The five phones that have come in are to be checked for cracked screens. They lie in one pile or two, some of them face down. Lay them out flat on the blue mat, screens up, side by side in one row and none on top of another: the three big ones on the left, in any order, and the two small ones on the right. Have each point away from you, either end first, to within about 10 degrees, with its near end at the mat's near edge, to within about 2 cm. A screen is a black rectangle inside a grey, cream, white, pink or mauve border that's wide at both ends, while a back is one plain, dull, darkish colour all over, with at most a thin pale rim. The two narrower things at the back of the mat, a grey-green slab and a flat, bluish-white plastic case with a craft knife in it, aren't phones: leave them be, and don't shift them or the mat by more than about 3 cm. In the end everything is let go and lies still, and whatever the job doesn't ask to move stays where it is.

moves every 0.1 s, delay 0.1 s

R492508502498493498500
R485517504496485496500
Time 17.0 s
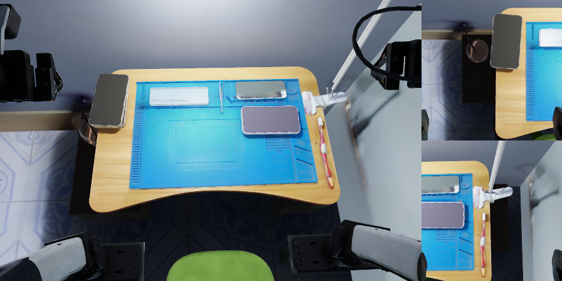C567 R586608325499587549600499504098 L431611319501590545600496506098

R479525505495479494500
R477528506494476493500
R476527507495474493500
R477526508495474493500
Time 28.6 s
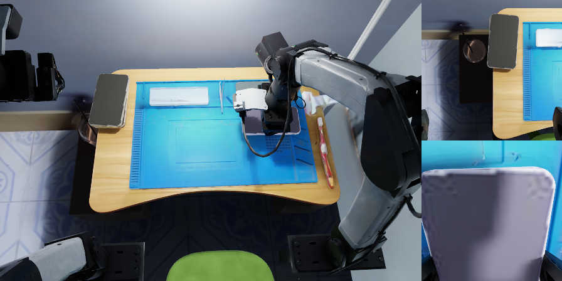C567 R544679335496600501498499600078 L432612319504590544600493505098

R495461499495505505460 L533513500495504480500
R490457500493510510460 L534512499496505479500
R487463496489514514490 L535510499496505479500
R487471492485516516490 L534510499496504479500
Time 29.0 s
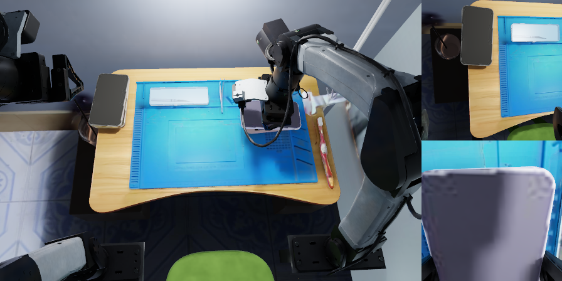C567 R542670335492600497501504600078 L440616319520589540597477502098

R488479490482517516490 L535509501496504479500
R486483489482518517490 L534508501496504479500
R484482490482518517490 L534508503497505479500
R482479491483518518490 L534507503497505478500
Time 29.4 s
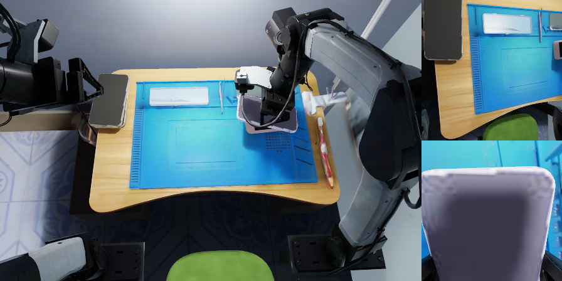C567 R539666333477596484516520597078 L448620319538586535592460500098

R481478494484518519490 L534506503498505478500
R481478495484518520490 L534505503498504478500
R481477495483518520490 L534504503498504479500
R480477496483518520490 L534504503498504479500
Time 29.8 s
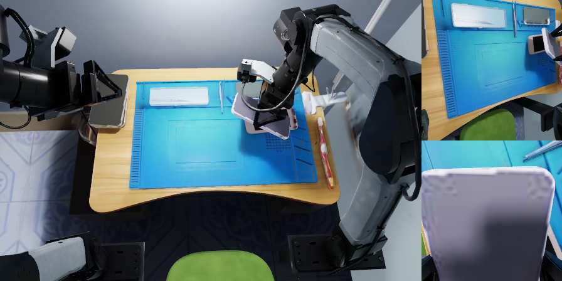C567 R535662331458587474528540587078 L458624319556578529582442498098

R479476497484519520490 L533503503498505478500
R479475497484519520490 L533504503497505478500
R481476496483519520490 L533503503497504478500
R481476495483519521490 L533502503497504478500
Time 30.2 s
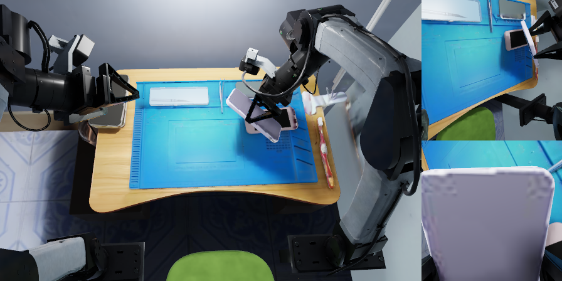C567 R530659330443576470535555576078 L465627320568569524572430497098

R482475497484519521490 L532501503498504478500
R481473499485519521490 L532501503498504478500
R481469502487519522490 L532501503498505478500
R481466503489520522490 L532501503497505477500
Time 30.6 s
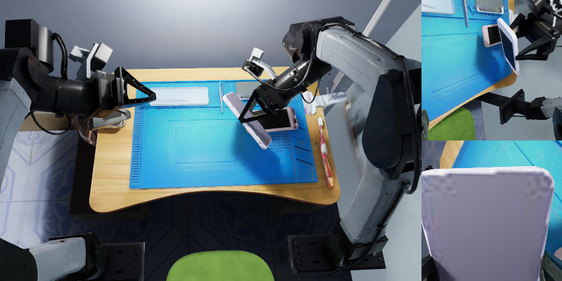C567 R526658326426559467538576553078 L475631320581555519557418498098

R481462504490520523490 L531500504497504477500
R481460506491520523490 L530500503497504477500
R481460508491520524490 L530498503498504477500
R482461508491519524490 L530497504498505477500
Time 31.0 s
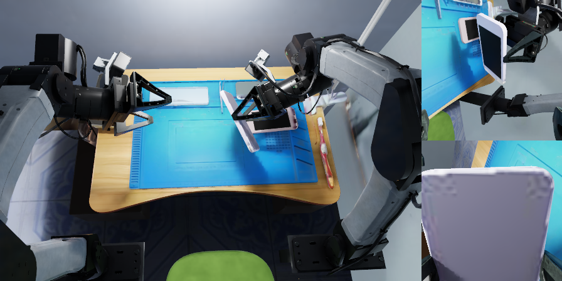C567 R522654325415546474536587535078 L482635320589542514543410500098

R483460509491519524490 L530497505498505477500
R482458511492518524490 L529496505499505477500
R481456512495515524490 L526495505499505479500
R482454514498513523490 L523491506501505481500
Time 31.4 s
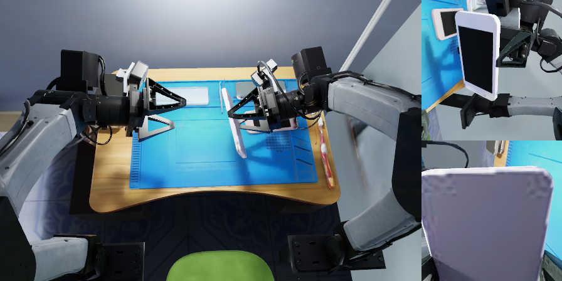C567 R518653323405529489529595509078 L492640319597524510523403505098

R484454511499512522490 L519487507502505483500
R488454508503509519490 L513485505503504487500
R489452505505508518490 L511486503504504489500
R491451505507507516490 L510486502504504490500
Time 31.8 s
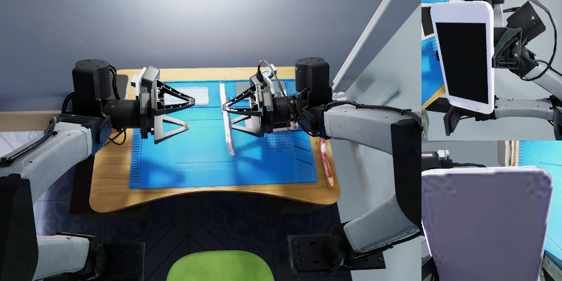C567 R515652324402519497519598494078 L496640321599512509511401506098

R493453507510507515490 L511491500503505491500
R494456508511507513490 L511492499502504492500
R495461507510508512490 L510491498503504492500
R496468505509507510490 L509491497504504493500
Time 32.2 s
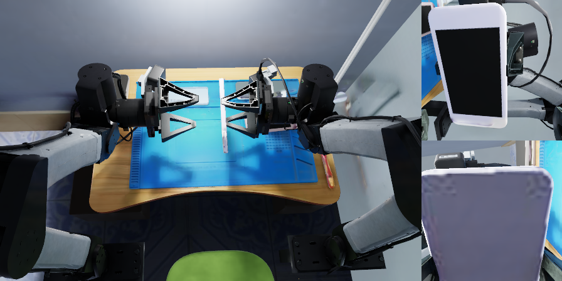C567 R513646324401510502510599489078 L499641322600505507504400508098

R498473505510506508490 L506491498504503494500
R499476506511504506490 L503490497504503496500
R500479506511503505490 L502491496504502498500
R500481505511503504490 L502494496503502499500
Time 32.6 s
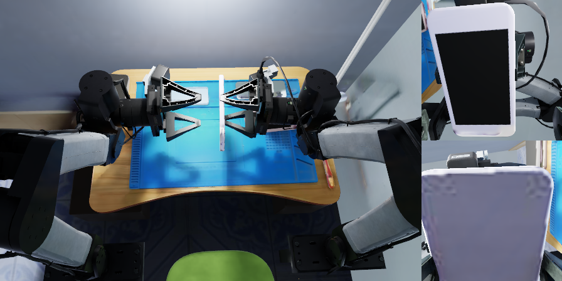C567 R512644324400507504507599488078 L500640322600501506500400507098

R500482505511503504490 L502496496502502499500
R500482505512502504490 L501496496502502499500
R500482504512502504490 L501496496
R500482504512502504490 L501498496
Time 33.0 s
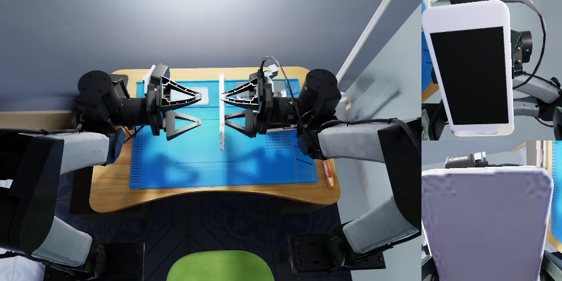C567 R512644325400507505506599487078 L500639322600500506500400506098

R500482504512502504490 L501498496
R500482504512502504490 L501499496
R500482504512502504490 L501499496
R500482504512502504490 L501499496
R500483504511502504490 L501499496
R500483504511502504490 L501499496
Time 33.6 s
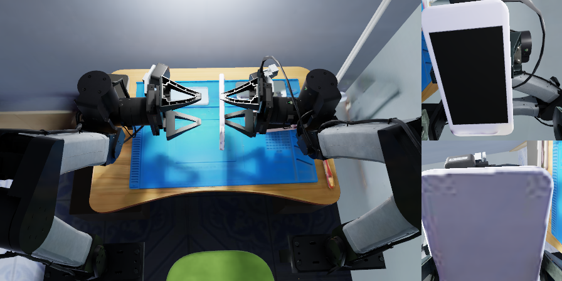C567 R512643325400507505506599488078 L500639322600500505500400505098

R500483504512502504490 L501499497
R500483504512502504490 L501499498
R500483503512502504490
R500483503512502504490
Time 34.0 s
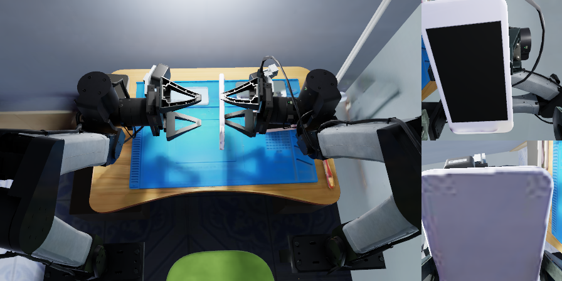C567 R512643325400506505506599488078 L500638322600500504499400505098

R500483503511502504490
R500483503511502503490
R500483503511502503490
R500484503511502503490
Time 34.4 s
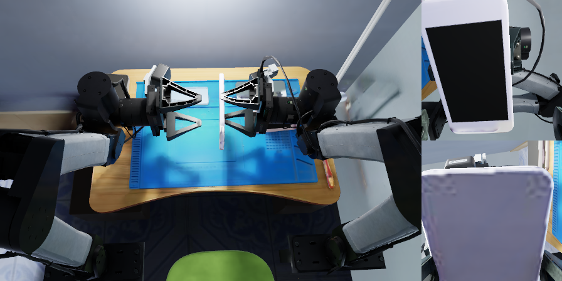C567 R512643325400506505506599487078 L501638321600499504499400504098

R500483503511502503490
R500483504512502503490
R500483504512502503490
R500483504512502503490 L503500500
R500483504512502503490 L506501499
R500483504512502503490 L507501499
R500483503511502503490 L507501501
R500484502510501503490 L507501502
R500485501509501503490 L506501503
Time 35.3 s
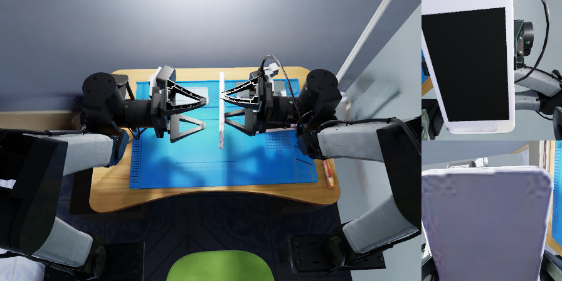C567 R512643325400506506505599491078 L503638320600499501499400504098

R500486501507500503490 L507502503
R500487501507500503490 L507502504500497500500
R500489500506500502490 L506502504500497500500
R500490500505500502490 L506502504500497500500
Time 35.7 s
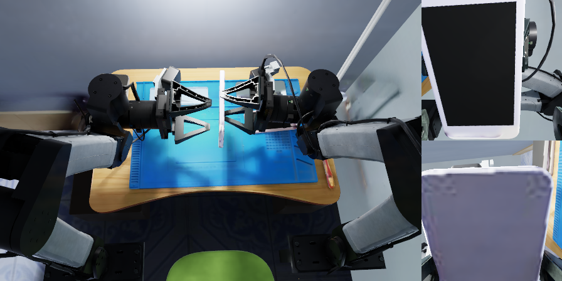C567 R512642326400505507504600494078 L506639319600499501499400504098

R500491500504500502490 L507501504500497500500
R500491500504500502490 L507501504
R500491500504500502490 L504502504500497500500
R501491500504500501490 L501501506500497500500
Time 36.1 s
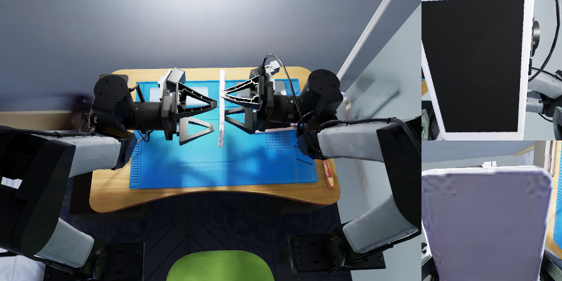C567 R512641326400504507504600494078 L508639318600499501499400504098

R500492500504500501490 L500501506500497500500
R500492500503500501490 L500501505
R500492500503500501490 L500501505
R500492500503500501490 L500501505
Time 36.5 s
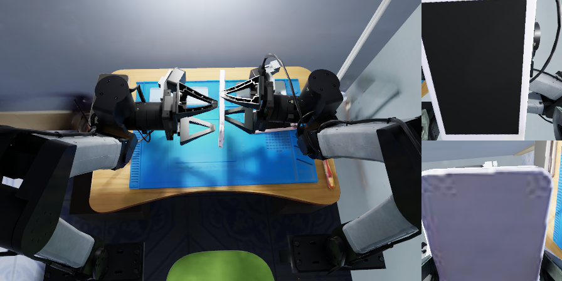C567 R512641326400504507504600495078 L508639319600500501499400504098

R500492500503500501490 L500501505
R501492500503500501490 L500501505
R500492500503500501490 L500501504
R500492500503500501490 L500500504
R500493500503500501490 L499500504
R500493500 L500500503
R500493500 L500500503
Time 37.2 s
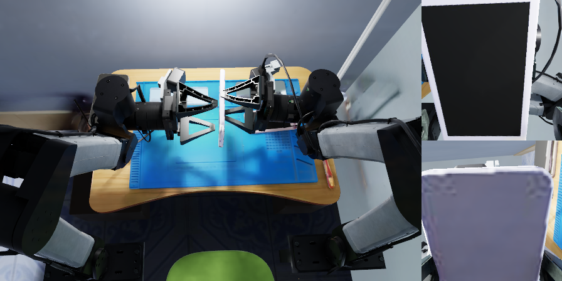C567 R512641325400504507504600495078 L508639319600500502499400504098

R500493500 L500500503
R500493500 L500500503
R500494501 L500500503
R500495501 L499500503
R500497501 L500500502
R500497501
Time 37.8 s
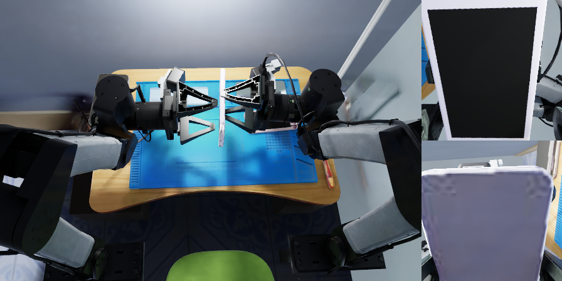C567 R512640325400504507504600496078 L508639320600500503499400504098

R500497501
R500497501
R500497501
R500497501
R500497501
R500497501
R500498501
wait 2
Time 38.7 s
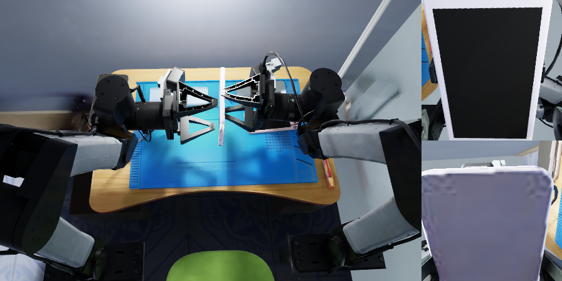C567 R512640326400503507503600497078 L508639320600500503499400504098

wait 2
L502499500
L504499500
L506499500
L507499500501501499500
L507498500
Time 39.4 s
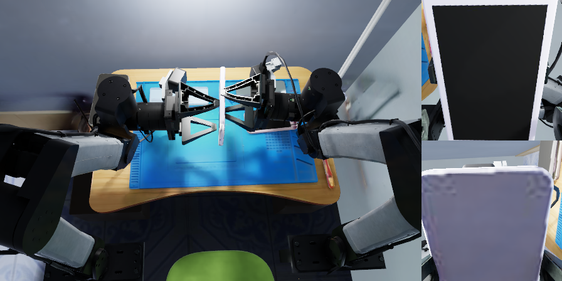C567 R512639326400503507503600498078 L509639319600500503500400504098

L508497501
L508495501502501498500
L508495501
L505496502
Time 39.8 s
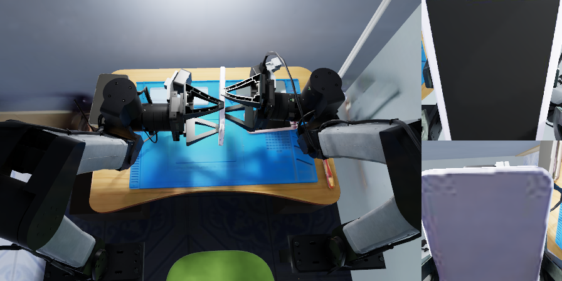C567 R512639326400503507503600498078 L512640319600499502499400504098

L502496501
L501495502
L501496502
L501496502
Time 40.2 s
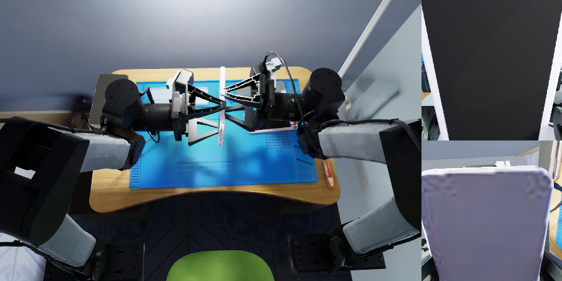C567 R512639326400503507503600498078 L512640319600498501498400504098

L501496502
L501497502
L501497501
L501497501
L501497501
L501497501
L501497501
L501497501
L500498501
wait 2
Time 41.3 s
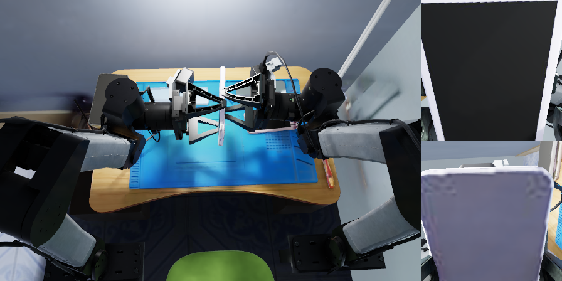C567 R512639326400503507503600498078 L512639319600498502498400503098

hold
L500499500500500500460
L500500500500500500460
L500499500500500500460
L500499500500500500460
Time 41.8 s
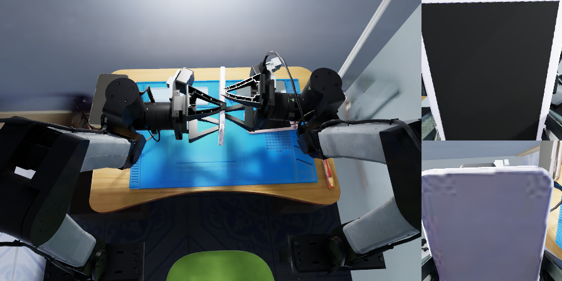C567 R512639326400503507503600498078 L512639319600498502498400503078

L500499500500500500460
L500499500500500500460
R500500499500500500515
R500501499499500500515
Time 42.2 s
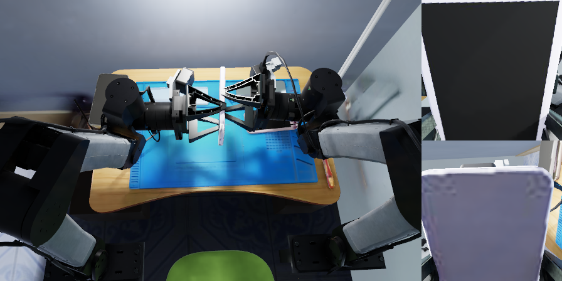C567 R512639326400503507503600498078 L512639319600498502498400503078

R500501500500500500514
R500501499
R501502500
R501503499
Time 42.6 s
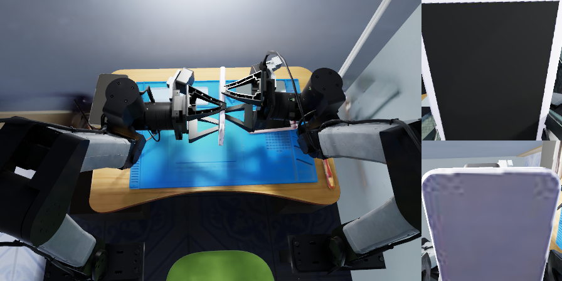C567 R512639326400503507502600499092 L512639319600498502498400504078

R515503498498500498506 L490501499501500502490
R530503496498500497506 L479503498501500505490
R536504495497500496500 L476503496502500506490
R534509489496499488500 L473507493502500512490
R528516484494498480500 L476516488501501519490
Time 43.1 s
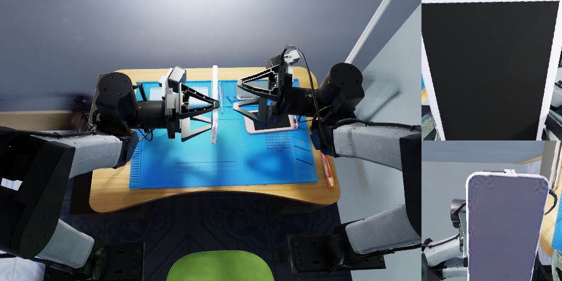C567 R522635328401505512505600505097 L507639320600504505504400503078

R526518482493497475500 L477523485499502524490
R528521482492498471500 L476528483498502527490
R533526478489500467500 L473535480495501530490
R538526474489501463500 L470537477495501532490
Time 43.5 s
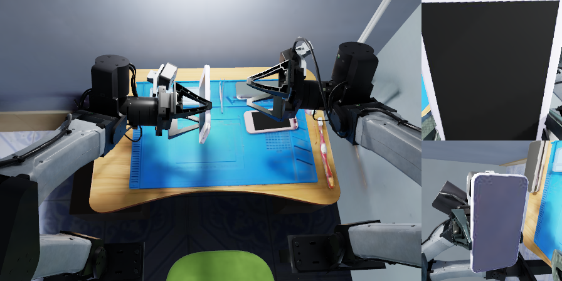C567 R527634329403519512521597509097 L502642321597524506524403501078

R540522469491501461500 L470534474495501532490
R542520466491500459500 L471530474496502531490
R542521463491499459500 L472526476496502529490
R539522462489499461500 L472523480497501528490
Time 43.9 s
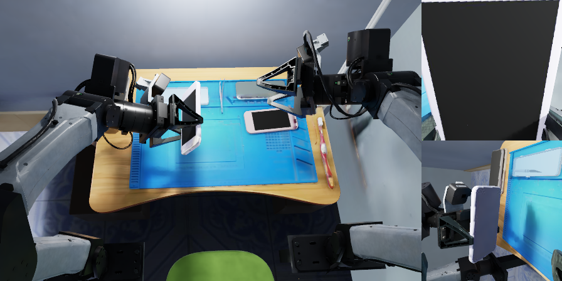C567 R536634329414548519550586511097 L495651316584553505553415504078

R536525463488499465500 L473520482498501527490
R534523467488500468500 L473519482498501527490
R534518472490501469500 L474518483498500527490
R534514475492502470500 L475517484498500527490
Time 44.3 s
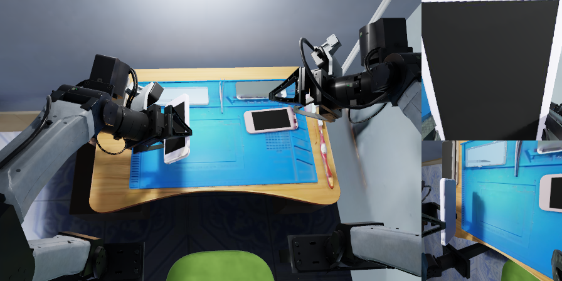C567 R546637324434573518575565509097 L487658313566575506574433506078

R534511476493503470500 L474517484498500527490
R534511477493503470500 L473517486498500527490
R533511477493502470500 L472516487498499528490
R533511477493503470500 L472516487498498528490
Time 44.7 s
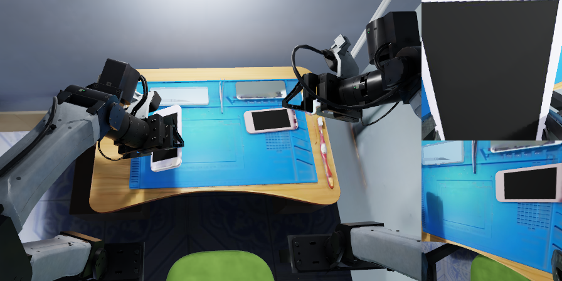C567 R554638322457588522590542508097 L481664310544590505589456505078

R534511477493503470500 L471516487498498528490
R535510477494503470500 L470517487498497528490
R533513479494504473500 L471520487497496526490
R529515481494504477500 L474522487496496522490
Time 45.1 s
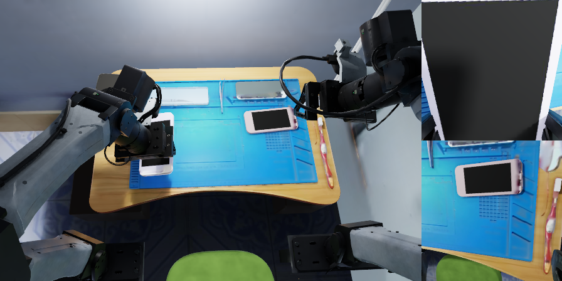C567 R562639320482596524598517507097 L476667309521598508598479503078

R524516482493504481500 L476524486495496519490
R520519481492504484500 L479524485494496516490
R515518481492503488500 L483519487495497512490
R511514482492503492500 L487516489496497508490
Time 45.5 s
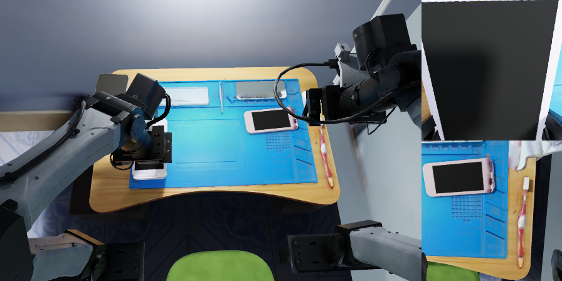C567 R567641319495597525600503507097 L472671308508599507600492505078

R508511484493503495500 L490516489496498506490
R506510485493503497500 L491517489496498505490
R505510485493503497500 L492518489495499504490
R504510484493503498500 L492518489495499504490
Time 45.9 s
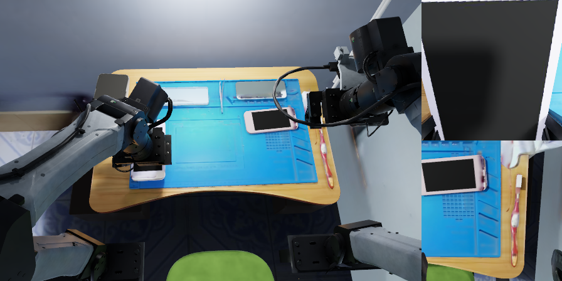C567 R568641319499597525600500506097 L471674308504600508600495506078

R504510484493503498500 L492515489496499504490
R504510484492503498500 L492512488496499504490
R504511485492503498500 L492509488496499503490
R504511485492503498500 L493508488495499503490
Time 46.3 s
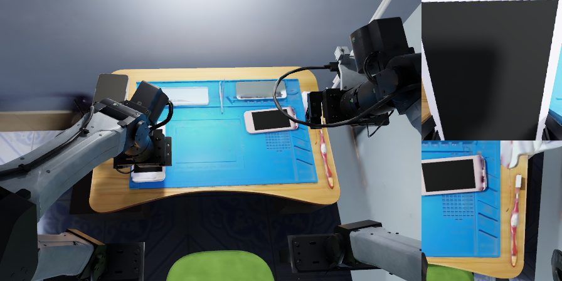C567 R568641319499597525600500506097 L471676308504600508600496506078

R504511485492503498500 L493508488495499503490
R504511485492503498500 L492508488495499503490
R504511485492503498500 L493508488495499503490
R504511485492503498500 L492508488495499503490
R504510486493502498500 L492508487495499503490
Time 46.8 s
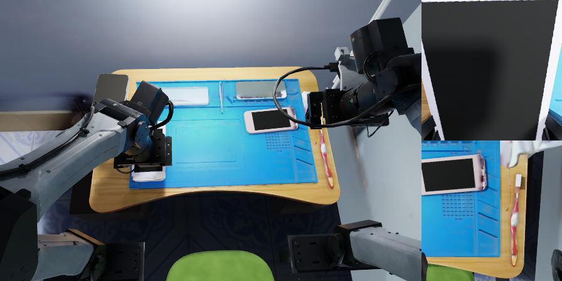C567 R568641318499597524600500505097 L471676308504600509600495506078

R503507489494501498500 L492508487495499504490
R501504492496501499500 L492508487494499504490
R501502495 L492507487495499503490
R500502496 L492508487494498503490
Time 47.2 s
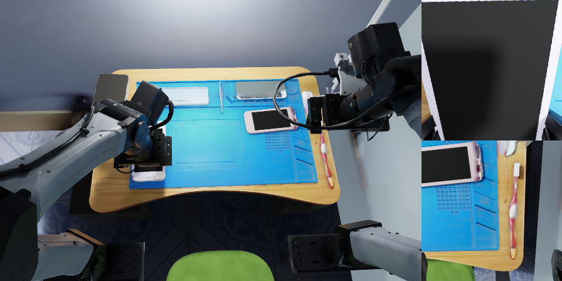C567 R569643316500598520600499504097 L471676308504600509600496506078

R500502497 L492507487494498503490
R500502497 L492507487495499503490
R500502497 L492507487495499503490
R500502497 L492507487494499503490
R500502497 L492507487494499503490
R500502497 L492507487495499503490
R500502498 L492507487495499503490
L492507487494499503490
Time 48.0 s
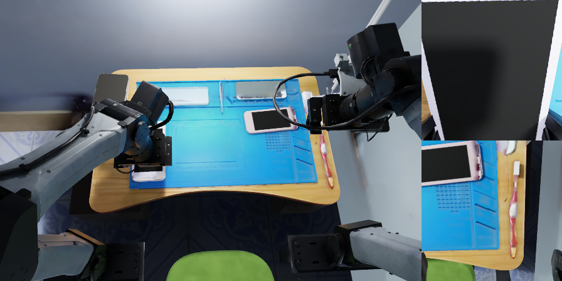C567 R569643315501598519600499504097 L471676308504600509600496506078

L492507487495499503490
L492507487495499503490
L492507487495499503490
L492508487494499503490
L492507487494499503490
L493506488495499503490
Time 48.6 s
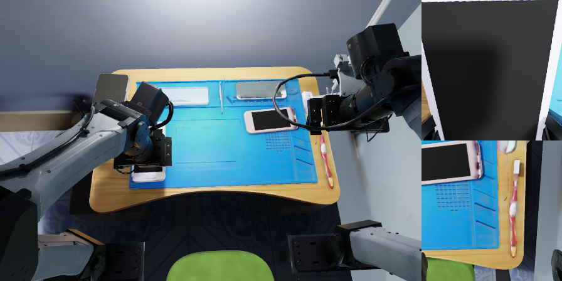C567 R569643315501598519600499504097 L471677308504600508600496506078

L494506489495499503490
L493506489495499503490
L493509489495499503490
L493512488495499502490
L493512488495499502490
L494512490496499502490
L496512492497499502490
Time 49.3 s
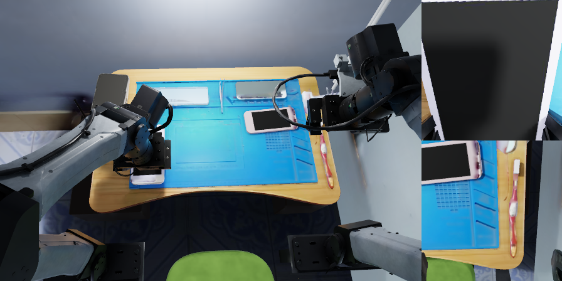C567 R569643315501598519600498504097 L470678306503600507600497506078

L496513493497499502490
L495514492496499502490
L495514493497499502490
L495513493497499502490
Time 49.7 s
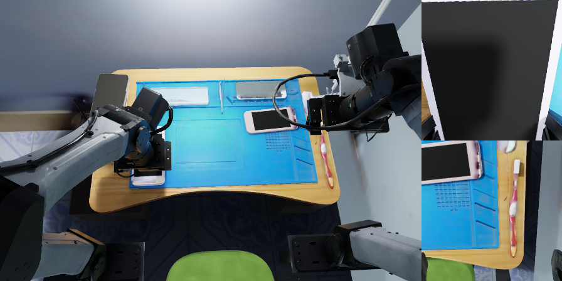C567 R569644315501598519600498504097 L470681306503600507600497506078

L495513493497499502490
L500500500500500500490
hold
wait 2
R496502503500492499500 L500501500500500500514
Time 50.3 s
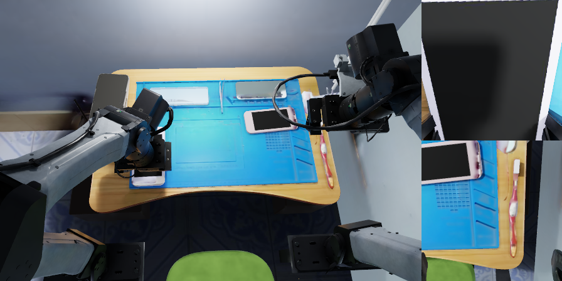C567 R569644315501598519600498504097 L470681306503600507600497506078

R493505507499484498500
R489507510499477498500 L500496500
R488507513499473498500 L499492497499500501491
R486505515501471499500 L498478496498500501490
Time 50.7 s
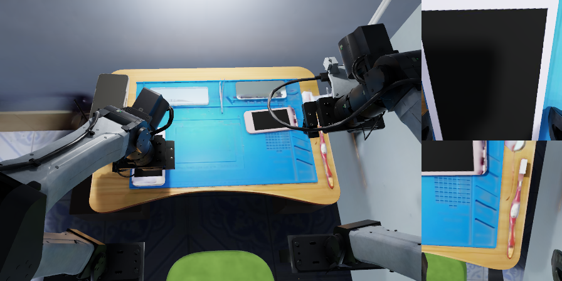C567 R567647316502599514598496519097 L471681308504600509600496506087

R485503517502470500500 L498465497498500501494
R484500518502471501500 L492458505
R484499518503472502500 L485460510497501501500
R485496517503477502500 L482473505494502503500
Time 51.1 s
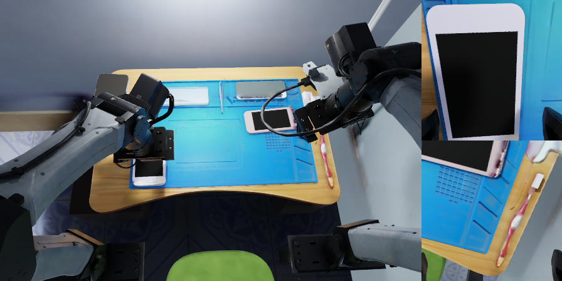C567 R565650319501599511590495544097 L471669313505599513600494506082

R486496515503479503500 L477484508493503503500
R486496515503479503500 L476493512491504503500
R486497514503479503500 L474496518491504503500
R485498514502479502500 L475495523493505502500
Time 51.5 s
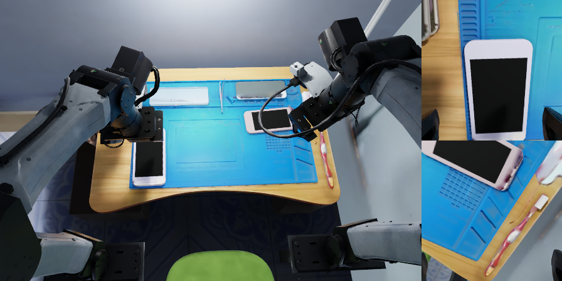C567 R563651321499599510581495558097 L465664319503599512600496507082

R485498515502478502500 L476493524494506502500
R485498515502479503500 L476493523494506501500
R486498514502479503500 L476494524493506501517
R486498514502479503500 L476495524493506501517
